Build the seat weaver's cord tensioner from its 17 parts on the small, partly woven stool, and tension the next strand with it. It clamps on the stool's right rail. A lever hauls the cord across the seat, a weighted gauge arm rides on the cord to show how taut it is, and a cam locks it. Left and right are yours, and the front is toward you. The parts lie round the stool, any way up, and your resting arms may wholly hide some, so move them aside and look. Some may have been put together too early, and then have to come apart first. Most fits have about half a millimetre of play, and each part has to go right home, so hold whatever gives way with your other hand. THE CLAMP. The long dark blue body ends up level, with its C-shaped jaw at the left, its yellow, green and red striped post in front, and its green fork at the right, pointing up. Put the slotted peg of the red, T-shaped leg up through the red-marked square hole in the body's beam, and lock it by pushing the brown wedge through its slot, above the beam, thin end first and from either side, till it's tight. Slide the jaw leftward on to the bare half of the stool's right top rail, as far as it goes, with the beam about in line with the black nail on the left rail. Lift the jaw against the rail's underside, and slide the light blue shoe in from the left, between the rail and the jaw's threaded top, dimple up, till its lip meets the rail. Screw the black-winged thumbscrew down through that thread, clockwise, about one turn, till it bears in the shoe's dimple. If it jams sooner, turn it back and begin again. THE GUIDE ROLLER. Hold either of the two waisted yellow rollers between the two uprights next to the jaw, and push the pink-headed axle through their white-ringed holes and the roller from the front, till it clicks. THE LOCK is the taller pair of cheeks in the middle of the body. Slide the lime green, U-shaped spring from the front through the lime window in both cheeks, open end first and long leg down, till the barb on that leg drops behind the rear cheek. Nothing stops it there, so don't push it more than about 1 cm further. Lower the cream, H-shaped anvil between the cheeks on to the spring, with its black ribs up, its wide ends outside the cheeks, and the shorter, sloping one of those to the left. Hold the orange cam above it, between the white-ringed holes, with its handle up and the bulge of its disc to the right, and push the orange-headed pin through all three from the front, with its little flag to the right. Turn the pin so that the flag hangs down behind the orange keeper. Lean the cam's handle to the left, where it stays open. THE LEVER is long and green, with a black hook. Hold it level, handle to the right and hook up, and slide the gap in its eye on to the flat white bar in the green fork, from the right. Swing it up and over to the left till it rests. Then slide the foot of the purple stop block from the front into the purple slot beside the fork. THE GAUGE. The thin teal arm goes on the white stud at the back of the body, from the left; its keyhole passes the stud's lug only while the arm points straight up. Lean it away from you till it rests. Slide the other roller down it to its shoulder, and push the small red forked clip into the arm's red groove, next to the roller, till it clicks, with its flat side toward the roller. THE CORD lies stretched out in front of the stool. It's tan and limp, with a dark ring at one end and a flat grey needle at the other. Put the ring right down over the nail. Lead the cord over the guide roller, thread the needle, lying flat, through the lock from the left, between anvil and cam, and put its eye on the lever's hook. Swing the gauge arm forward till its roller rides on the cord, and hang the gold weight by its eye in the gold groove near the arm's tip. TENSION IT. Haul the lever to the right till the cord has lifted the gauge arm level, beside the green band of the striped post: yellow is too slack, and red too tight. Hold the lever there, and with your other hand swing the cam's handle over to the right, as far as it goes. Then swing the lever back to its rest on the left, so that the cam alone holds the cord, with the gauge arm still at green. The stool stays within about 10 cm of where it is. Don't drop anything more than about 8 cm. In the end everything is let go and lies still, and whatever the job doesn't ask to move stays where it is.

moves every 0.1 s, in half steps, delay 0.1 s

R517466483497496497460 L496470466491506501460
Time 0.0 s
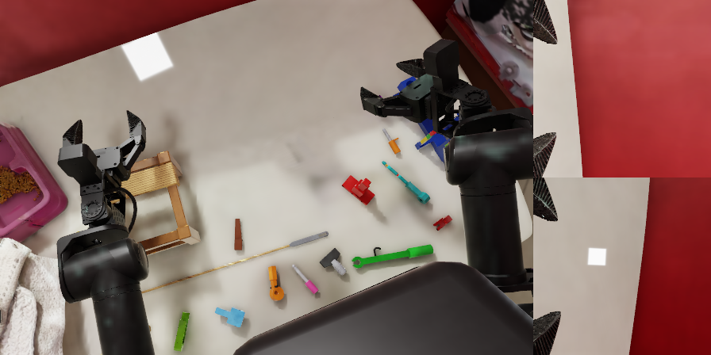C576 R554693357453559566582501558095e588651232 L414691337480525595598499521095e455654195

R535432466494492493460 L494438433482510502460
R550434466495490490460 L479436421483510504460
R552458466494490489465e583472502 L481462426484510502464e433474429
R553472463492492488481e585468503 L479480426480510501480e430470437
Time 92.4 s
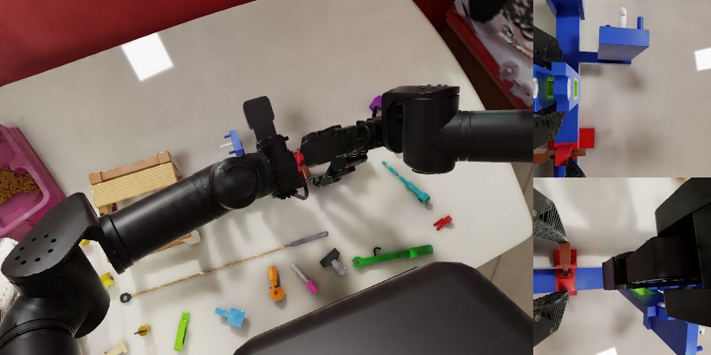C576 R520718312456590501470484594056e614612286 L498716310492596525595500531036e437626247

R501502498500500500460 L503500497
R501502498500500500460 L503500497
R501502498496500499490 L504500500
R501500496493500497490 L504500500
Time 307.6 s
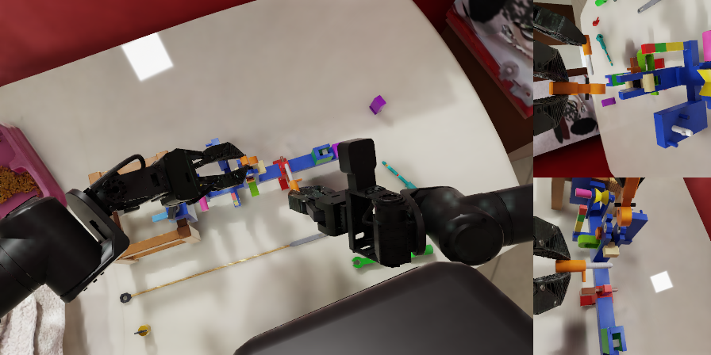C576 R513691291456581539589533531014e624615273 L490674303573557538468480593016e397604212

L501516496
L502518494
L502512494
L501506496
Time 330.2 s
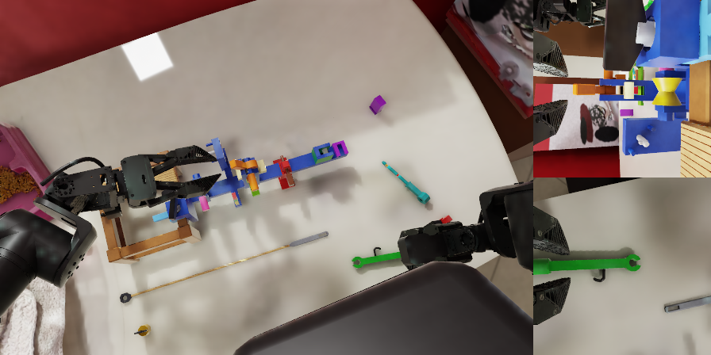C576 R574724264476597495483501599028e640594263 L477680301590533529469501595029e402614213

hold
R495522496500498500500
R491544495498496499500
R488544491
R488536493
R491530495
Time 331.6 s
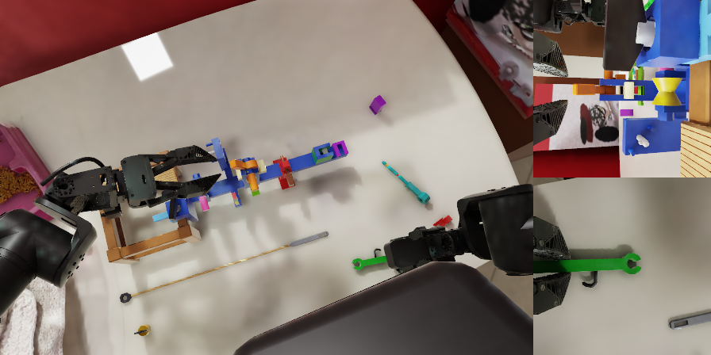C576 R571735262476597493481503598014e636602265 L477680301590533529469501595029e402614213

R499500502500500500487
R501480503
R501460503
R500448500
R500448500
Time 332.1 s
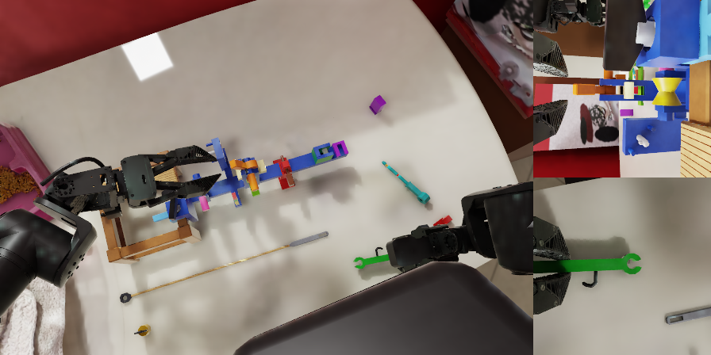C576 R571729262476597493481503598014e637599265 L477680301590533529469501595029e402614213

R500468500
R500488500
hold
hold
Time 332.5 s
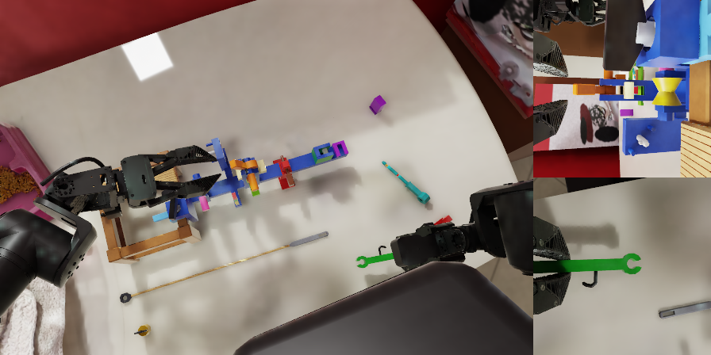C576 R571725262476597493481502598014e639595264 L477680301590533529469501595029e401613213

hold
R500472511512502502490 L496492500498500510518
R499444525526502504490 L492484499495500519518
R501458513516500502490 L495478502497500514514
R502476518518500503490 L509510505499502515506
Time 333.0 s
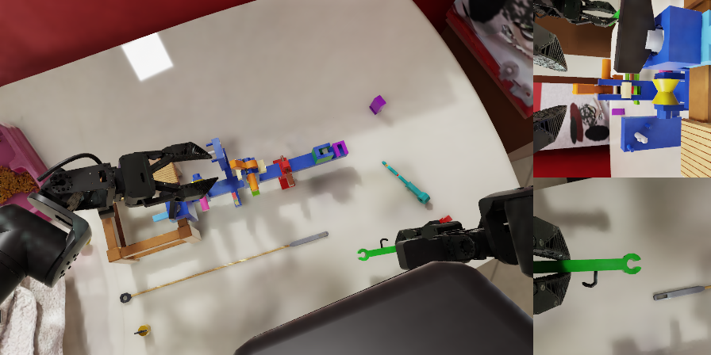C576 R571718266474597504482491598014e641591262 L475678301586542528469501595045e400610213

R502482539530502505490 L518548505495502519500
R502484539535502505490 L533558509496502511500
R503488537533500504490 L541558511
R502496518518500503490 L528546504
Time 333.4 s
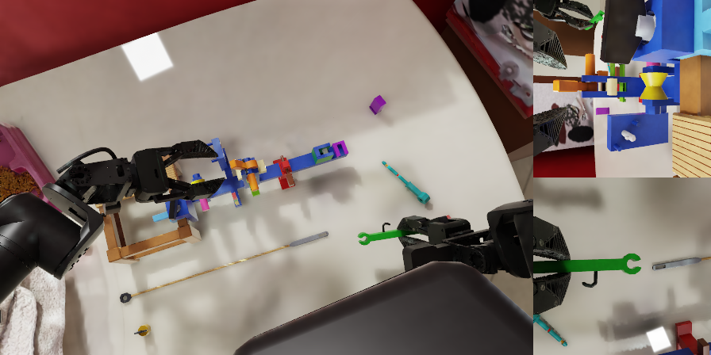C576 R571714277471591528484466593014e642589261 L480688304583549527469499595047e401611216

R500498523520500503490 L514522497
R499494542530500505490 L503504499
R500496545534500507490
R502500546534500507490
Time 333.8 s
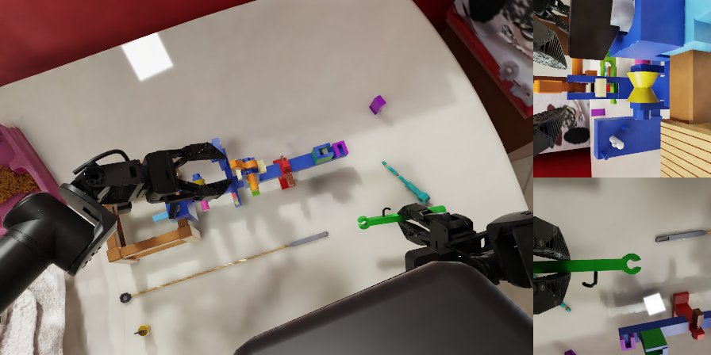C576 R571713284469584544486450585014e641591261 L481691304583550526469500595047e403613218

R502502546533500504490
R499500547535500505490
R496500550534500507490
R497504546534500507490
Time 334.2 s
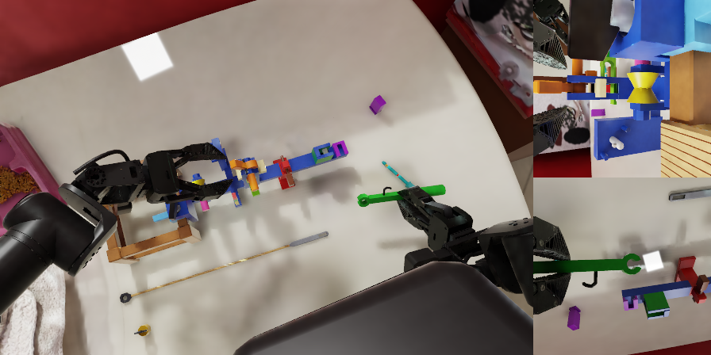C576 R571711297465566567489427567014e639598261 L482691303583550526469500595047e403613218

R498502551535500505490
R496504548535500505490
R493502551536500507490
R491504550536500507490
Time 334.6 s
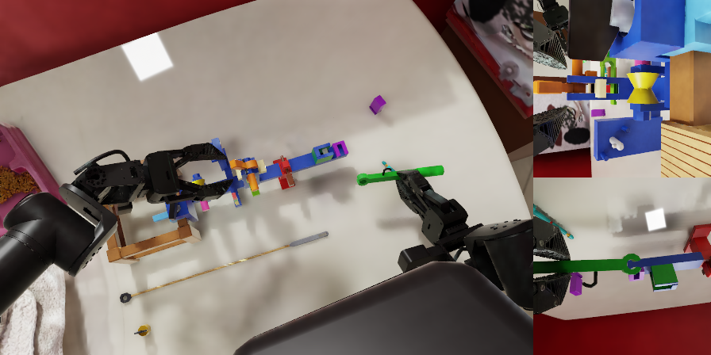C576 R571711309463544582493411545014e635608262 L482691303583550526469500595047e403613218

R491504550534502507490
R489504550534502507490
R486506548536500506490
R483508543535500505490
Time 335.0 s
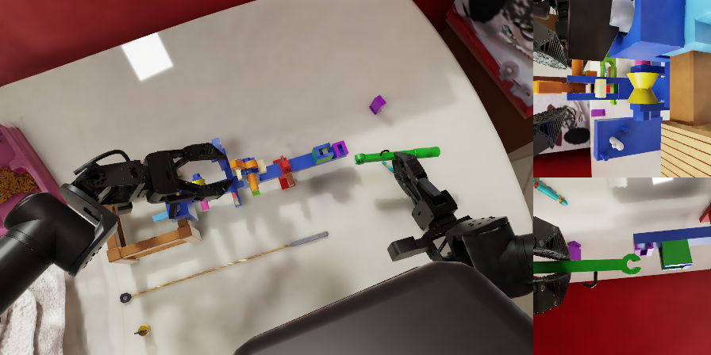C576 R570710319463523590497403524014e630618261 L482691303583550526469500595047e403613218

R485508522520500503490
R479512509512500502490
R475514503512500502490
R471514502509500504490
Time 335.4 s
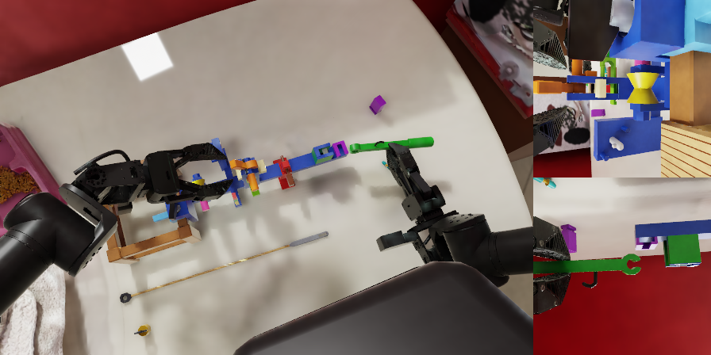C576 R566712325463507593499400507014e622627260 L482691303583550526469500595047e403613218

R476512501507498503490e478530479
R482508502508498501490e483524476
R492512499
R486512497504500501490
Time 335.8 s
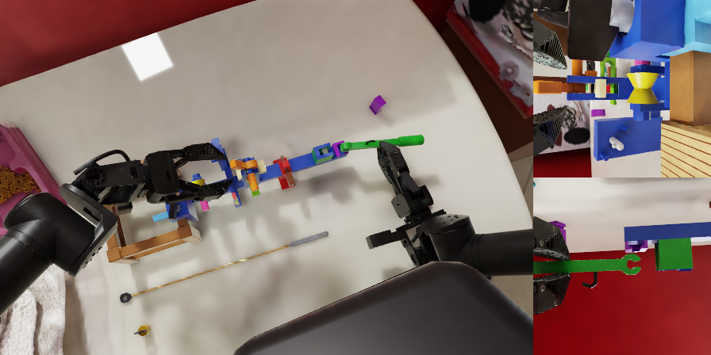C576 R563713326463502593500400503014e618632258 L482691303583550526469500595047e403613218

R490506498
R489502496
R488500493
R490502494e499508485
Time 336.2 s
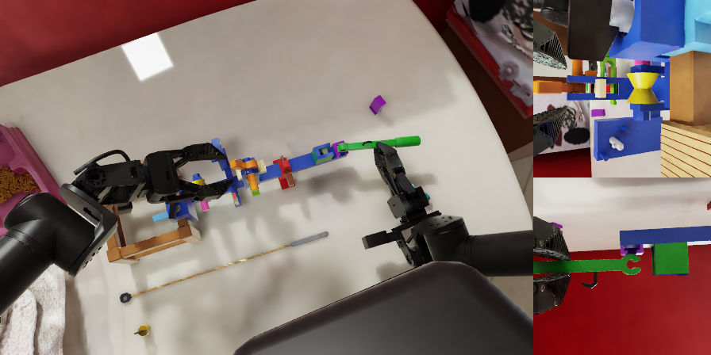C576 R561714326463501593501400501014e616634257 L482691303583550526469500595047e403613218

R493502495e499506485
R502504494
R500502496
hold
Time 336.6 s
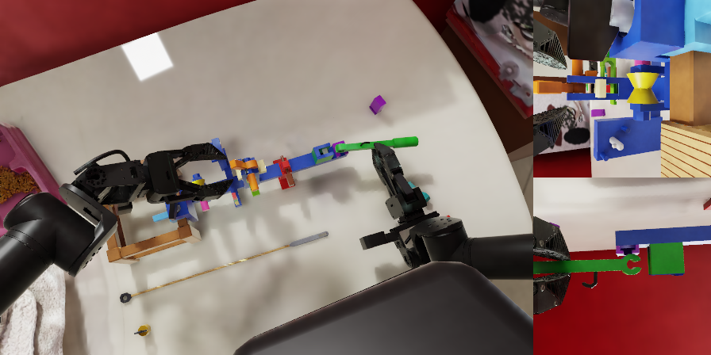C576 R561714326463501593501400501014e616635256 L482691303583550526469500595047e403613218

R497500497
R499502497
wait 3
L510506502499500502500
L518512505
L520512503
L513510505501498503500
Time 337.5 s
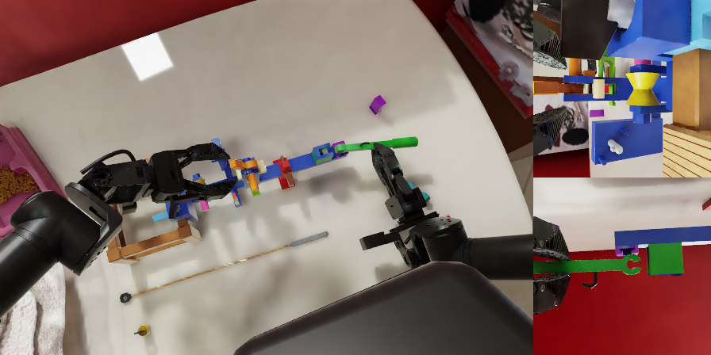C576 R560714325463501593501400501014e616635256 L484692304582550526470500595047e404614219

L508508501
L511504500
L510506502
L512508502
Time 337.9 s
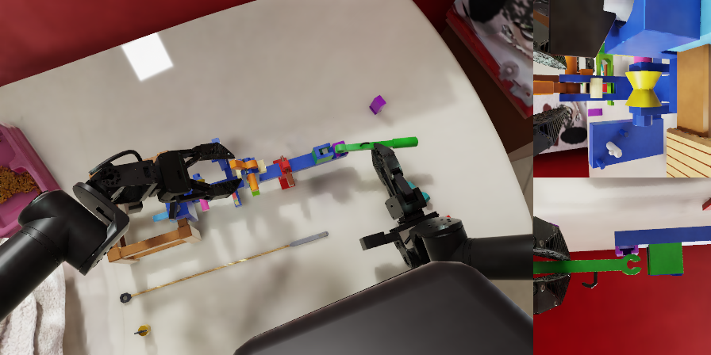C576 R560714325463501593501400501014e616635256 L486694305582551527469499595047e405615220

L510510502
L506506500
hold
L499502502498500499460
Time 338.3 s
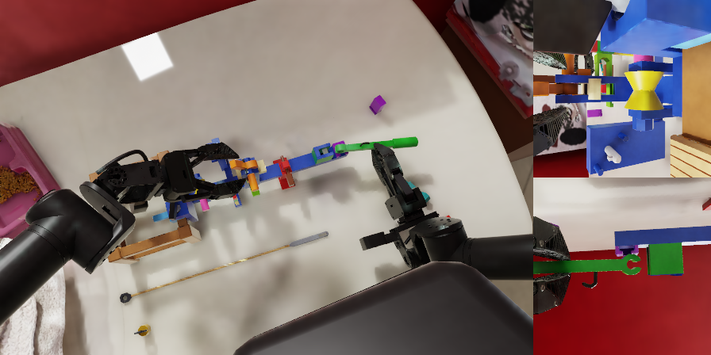C576 R560714325463501593501400501014e616635256 L488695305582551527469499595047e405616221

L499502502500500500460
L500500500500500500462
L500500500500500500467
L500500500500500500467
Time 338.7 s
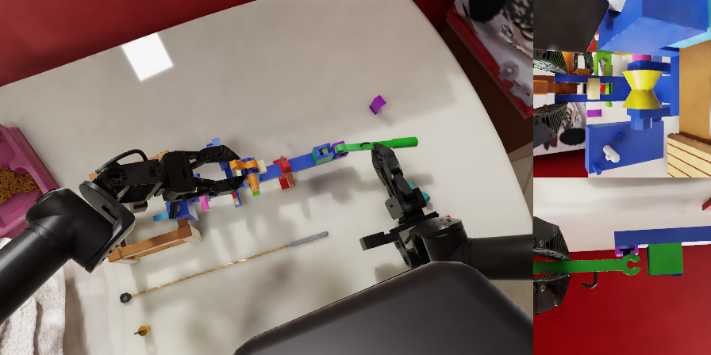C576 R560714325463501593501400501014e616635255 L488695305582551527469500595034e406616221

L502500501500500500467
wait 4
R493498497503500499490
R486496497504500500490
R483498494
R486498492
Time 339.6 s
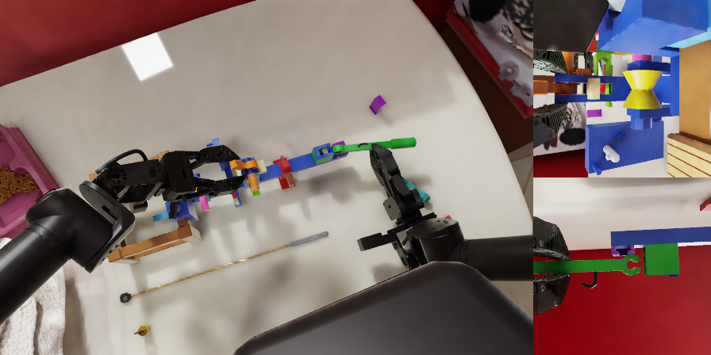C576 R559714325463499593501400500014e615636255 L488695305582551527469500595034e406616221

R489498502502490501490
R489498511500482500490e509492504
R489498513501480498490e511490504
R490498509500486500490
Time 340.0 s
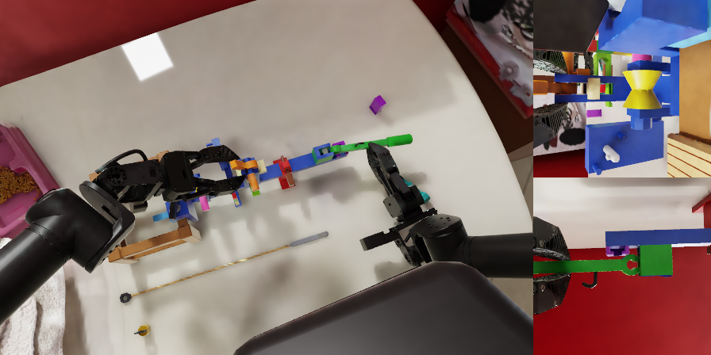C576 R556714326454499589501400499014e616635256 L488695305582551527469500595034e406616221

R495498513500486500490
R494496517502484501490
R492496516503484499490
R496494511503492499490
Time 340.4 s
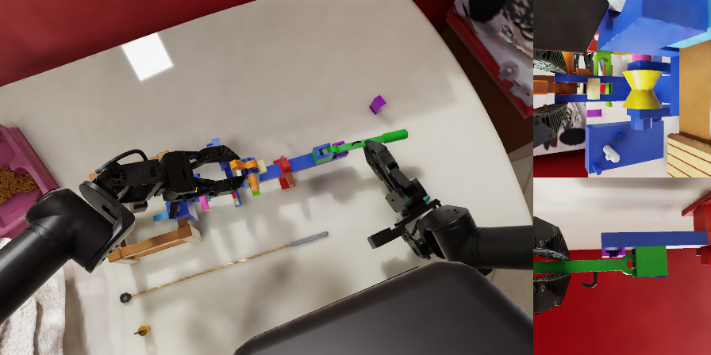C576 R555715327446500584501400500014e616634258 L488695305582551527469500595034e406616221

R497494507
R498494506
R498494506
R498496506
R498494506
R499496504
R499496504
R499496504
R499496502
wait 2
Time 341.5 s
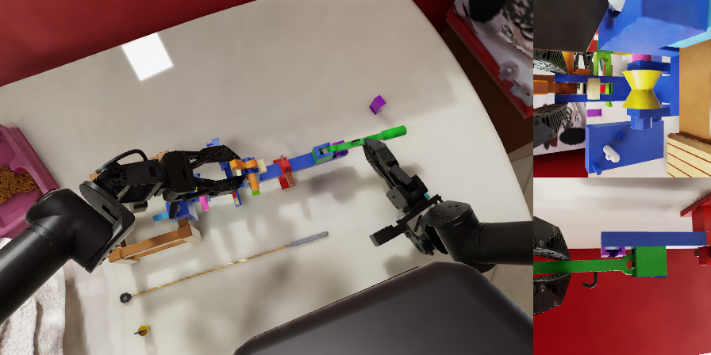C576 R555714328444499583500400499014e616634259 L488695305582551527469500595034e406616221

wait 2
R494500500
R488498498500498500490
R490500498
R491502496
R487502495500498500490
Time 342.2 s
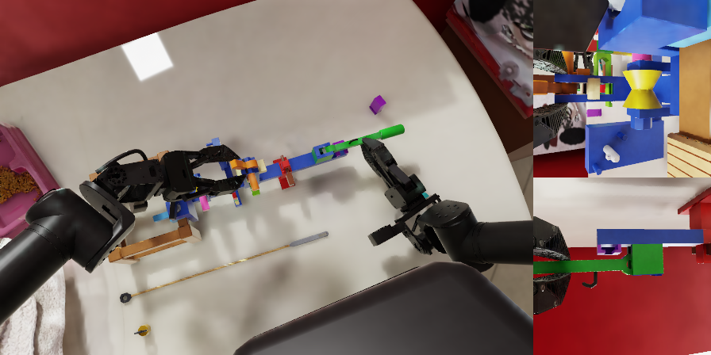C576 R553714328444499583500400499014e616634259 L488695305582551527469500595034e406616221

R487502495
R487502495500496500490
R485502494
R490502494
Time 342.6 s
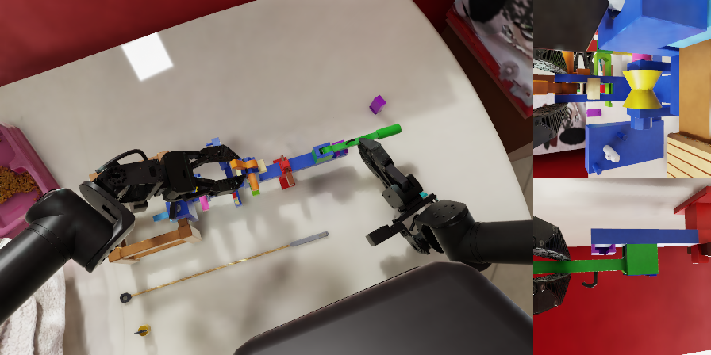C576 R551714328443498582500400498014e615634259 L488695305582551527469500595034e406616221

R495502496
R497502497
R498502495
R498502495
R498502495
R497502497
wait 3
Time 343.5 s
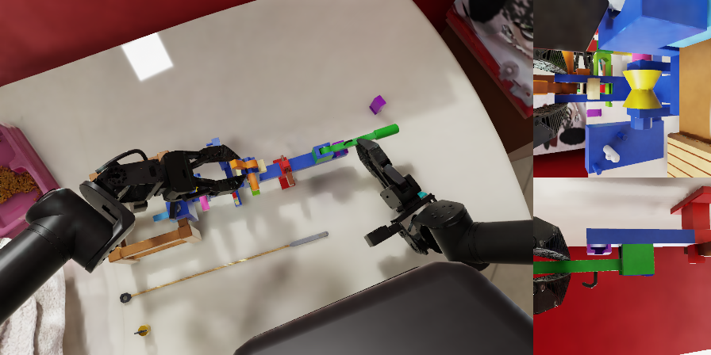C576 R550714328442498582500400498014e616634259 L488695305582551527469500595034e406616221

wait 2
R499490497504500484490
R499478497510500468490
R497472497510500463490
R495472496510500463490
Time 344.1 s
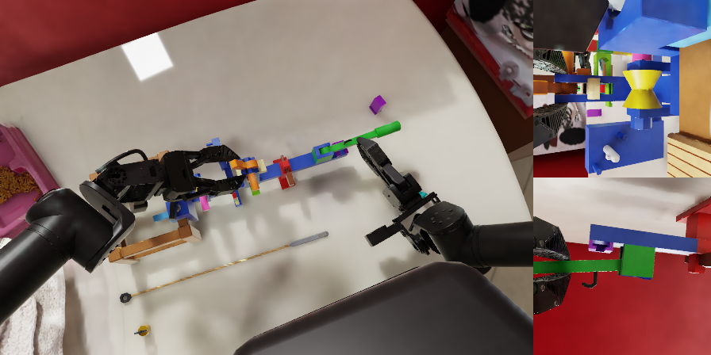C576 R550711328443503582485401493014e618631260 L488695305582551527469500595034e406616221

R491474495509500465490
R490474494509500465490
R488474493512500464490
R485476494512498464490
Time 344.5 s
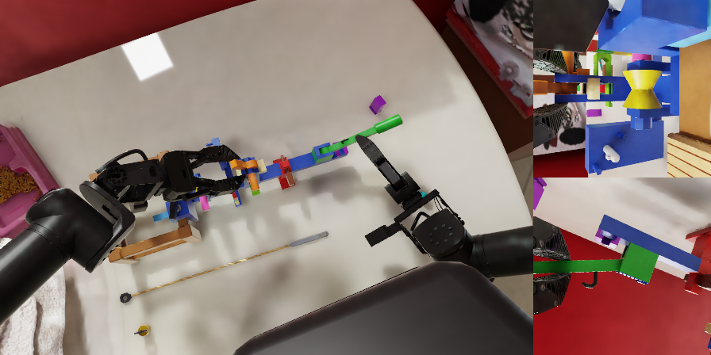C576 R549705327445512583459410485014e621628262 L488695305582551527469500595034e406616221

R483478494510498463490
R483478494509500465490
R479480492511500466490
R477482493512498464490
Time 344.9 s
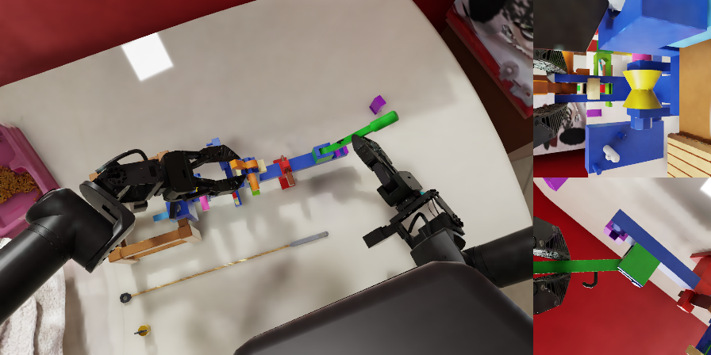C576 R546700326450519584436426479014e618626268 L488695305582551527469500595034e406616221

R474484494513496462490
R472484496513496462490
R470486495513498460490
R469484492515498455490
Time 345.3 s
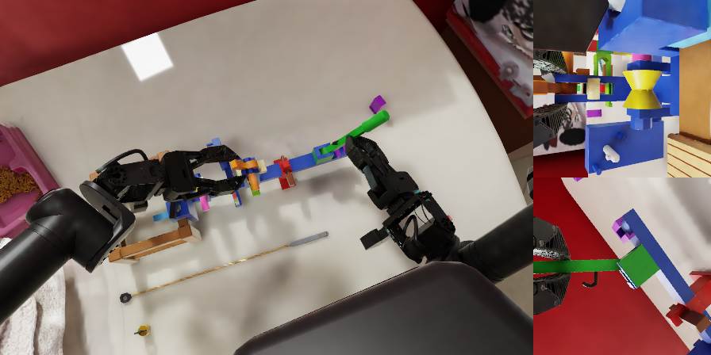C576 R542697325455525586421444475014e611626276 L488695305582551527469500595034e406616221

R465486491519498451490e512488502
R465488491519498451490e513490501
R471494491513500460490
R472496489510500463490
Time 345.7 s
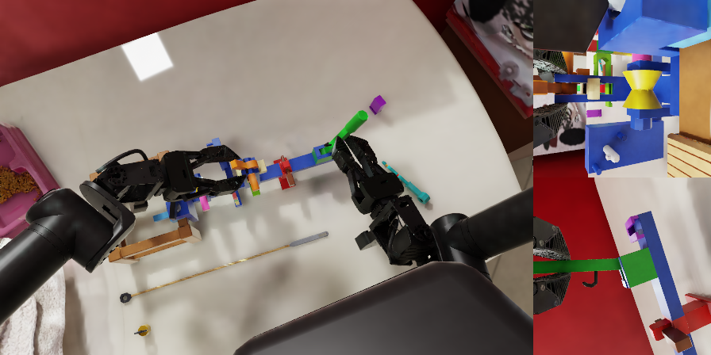C576 R536694323463528589408475469014e611624278 L488695305582551527469500595034e406616221

R471498491510500463490
R469500490510500463490
R469504490512498464490
R469504490513498462490
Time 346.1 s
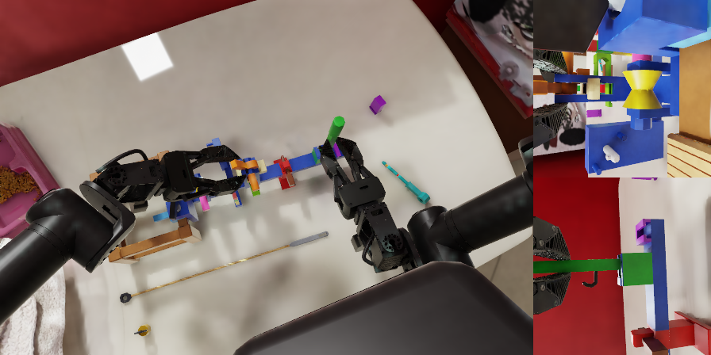C576 R531693321471529591405503469014e608623282 L488695305582551527469500595034e406616221

R481504493506500479490
R485506494503500482490e493512495
R483508494505500476490e493514491
R483508494506502479490
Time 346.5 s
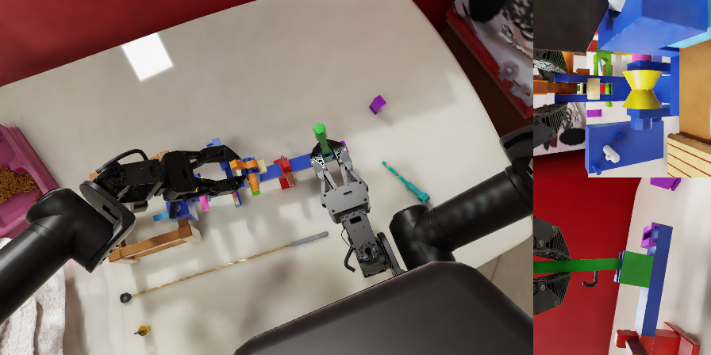C576 R527694320476528593408524469014e603624283 L488695305582551527469500595034e406616221

R491506496502502490490
R491506496502500490490
R489508496504500484490
R487508495505500482490e490518487
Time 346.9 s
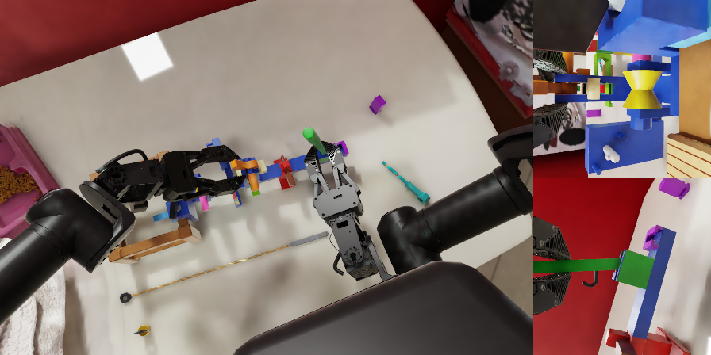C576 R524695319480527594412536470014e600626283 L488695305582551527469500595034e406616221

R487510495505500481490e493520484
R493508495502502490490
R496504499
hold
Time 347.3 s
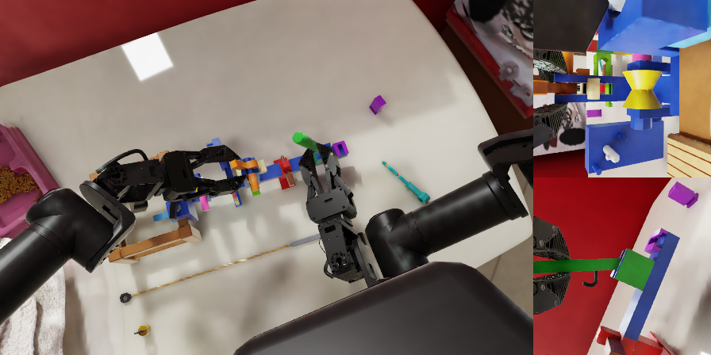C576 R523696319482526595415545472014e599629282 L488695305582551527469500595034e406616221

hold
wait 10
R501502498498500499515
R501502498498500499515
R503500499500500500513
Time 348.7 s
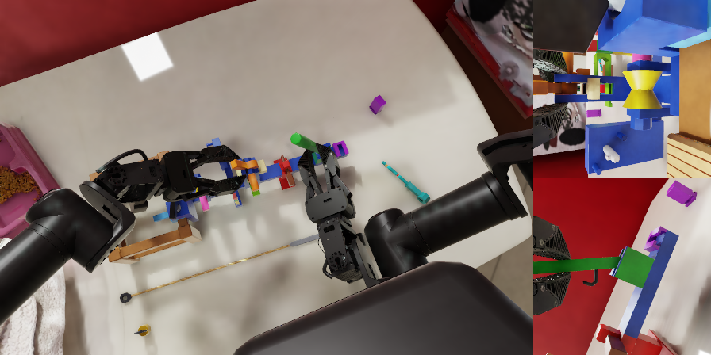C576 R522696318482527595415544471019e599629282 L488695305582551527469500595034e406616221

R504500501502500501506
R503500503
R503500503
hold
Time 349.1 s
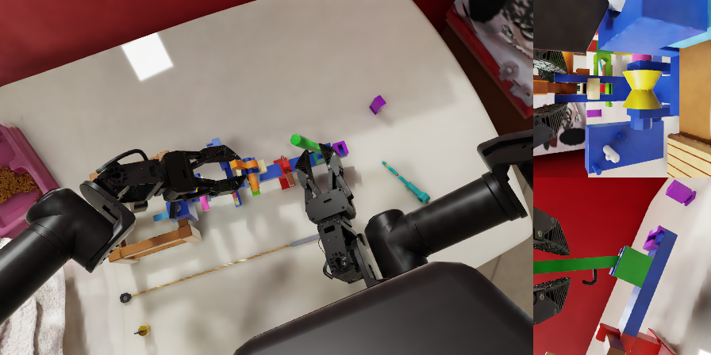C576 R522696318482527595415544471028e599629282 L488695305582551527469500595034e406616221

hold
R504492484
R506488472501502498500
R506494474
R504484467e522510476
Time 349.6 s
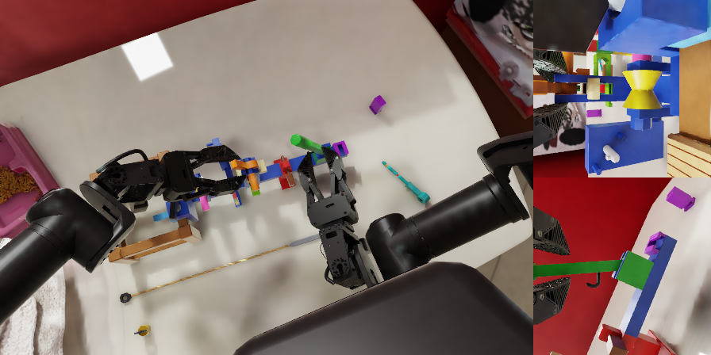C576 R524695315483526595415545472028e600629280 L488695305582551527469500595034e406616221

R507470455e533510470
R509484465
R505498487
hold
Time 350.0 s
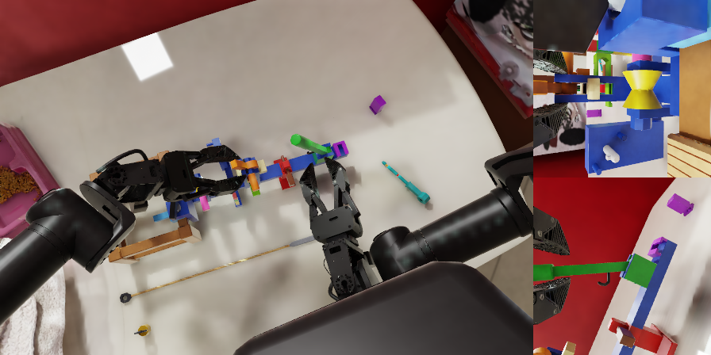C576 R524691309483527595415545472028e603630277 L488695305582551527469500595034e406616221

hold
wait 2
R511480500491510507517
R520460497482522514517
R524470511478526517513
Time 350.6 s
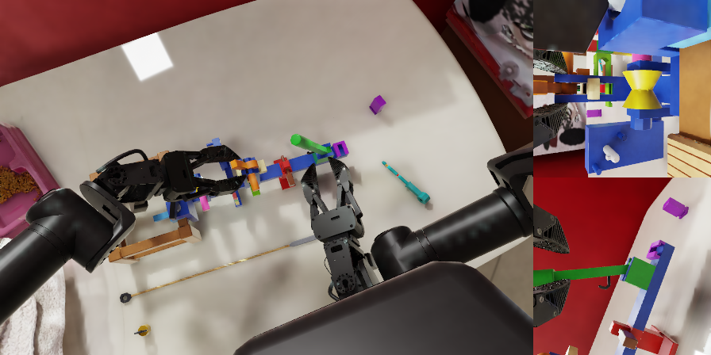C576 R526689309487531594412541475035e604630277 L488695305582551527469500595034e406616221

R525488525478526517505e529498479
R532502534478528517500e532500474
R538512530476530517500
R535514533476528517500
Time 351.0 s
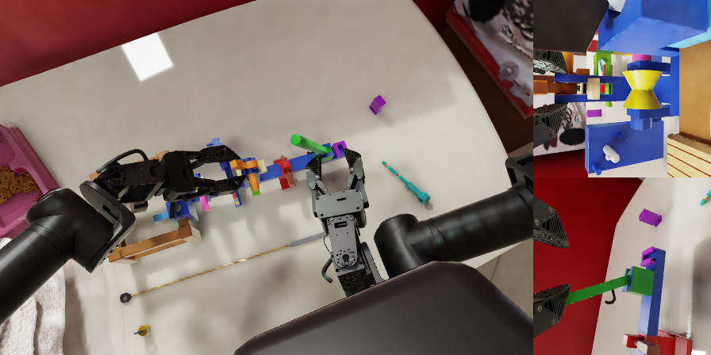C576 R533688314502547588404525489044e610628275 L488695305582551527469500595034e406616221

R533512536478526517500
R534514539478528517500
R534516539478528517500e517490494
R533514543479528515500e517490494
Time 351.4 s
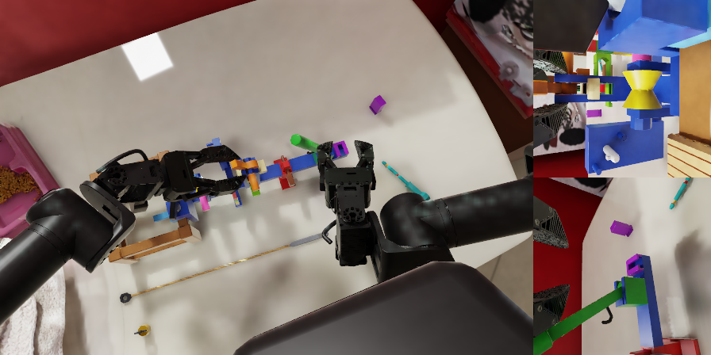C576 R538691320510560579401513503044e612626275 L488695305582551527469500595034e406616221

R538518540477528515500
R537518542478528517500
R538516545479528515500
R535516548479528515500
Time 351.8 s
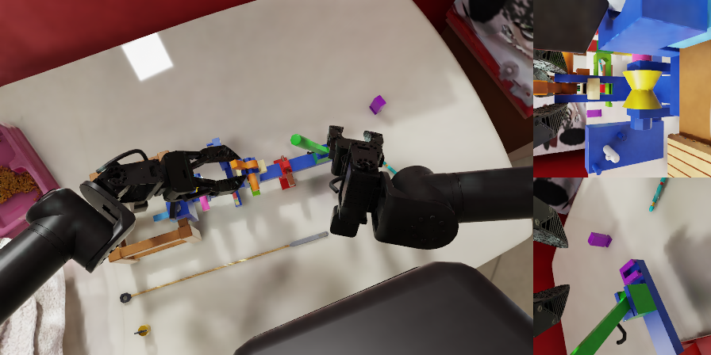C576 R545695327516575564402503521044e615623275 L488695305582551527469500595034e406616221

R534514550481528516500
R536514550481528516500
R537516549481528516500
R536514550481528516500
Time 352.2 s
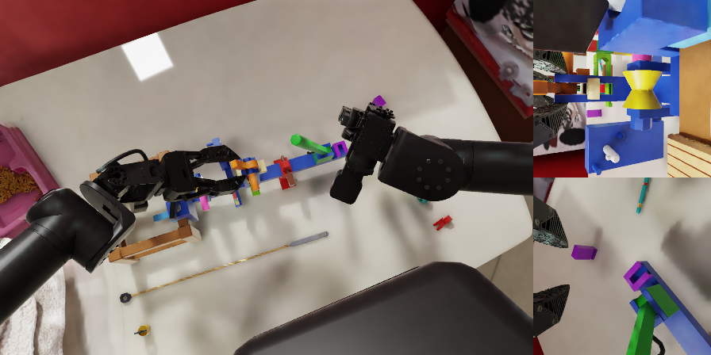C576 R553700336518587546409497542044e617619277 L488695305582551527469500595034e406616221

R535516548479528515500
R536516550479530515500
R534518552481530516500
R531520548480528518500
